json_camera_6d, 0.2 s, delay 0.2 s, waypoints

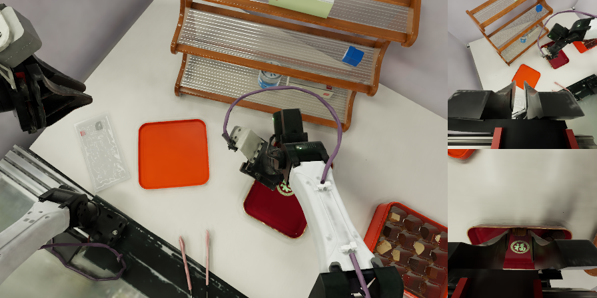R 108 59 750, -34 11 94, 46 -85 26, 42. L -214 -85 427, 72 -34 60, 56 79 -23, 20. Camera 762, 1 -27 -96
{"right": {"position": [0.108, 0.059, 0.750], "rotation": [-0.824, -0.514, -0.238, 0.456, -0.851, 0.261], "gripper": 0.042}, "left": {"position": [-0.214, -0.085, 0.427], "rotation": [0.398, -0.506, -0.765, 0.564, 0.793, -0.231], "gripper": 0.020}}

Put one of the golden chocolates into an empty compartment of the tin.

{"right": {"position": [0.108, 0.059, 0.750], "rotation": [-0.822, -0.518, -0.236, 0.460, -0.849, 0.260], "gripper": 0.023}, "left": {"position": [-0.214, -0.084, 0.426], "rotation": [0.401, -0.504, -0.765, 0.569, 0.791, -0.223], "gripper": 0.020}}
